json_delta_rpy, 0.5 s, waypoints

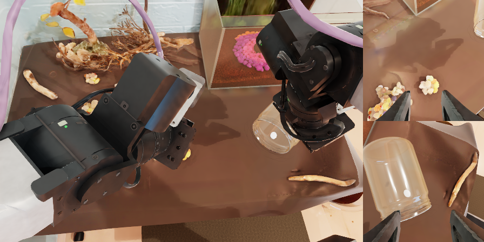R 238 -260 160, 18 -47 -86, -93 -37 1, 47. L 249 -20 162, 51 -38 -77, -59 -80 1, 28. Camera 52 3 554, 46 -8 -88, -9 -99 4

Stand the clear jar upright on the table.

{"right": {"position": {"x": -31.0, "y": 31.7, "z": -92.8}, "rotation": {"roll": -22.4, "pitch": -8.3, "yaw": 12.2}, "grip": 0.53}, "left": {"position": {"x": -6.3, "y": 54.2, "z": 7.6}, "rotation": {"roll": 6.2, "pitch": 6.8, "yaw": 0.3}}}
